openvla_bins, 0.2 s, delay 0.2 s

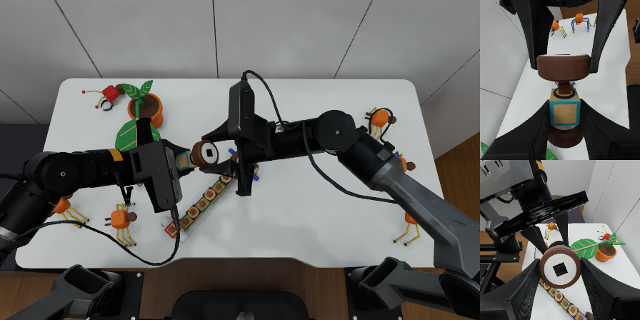R -55 -12 554, -89 14 43, 2 -94 35, 51. L -104 2 584, 65 -9 76, 22 97 -7, 31. Camera 854, 1 -38 -93

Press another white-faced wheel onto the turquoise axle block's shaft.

128 128 128 128 128 128 26 128 128 128 128 128 128 0
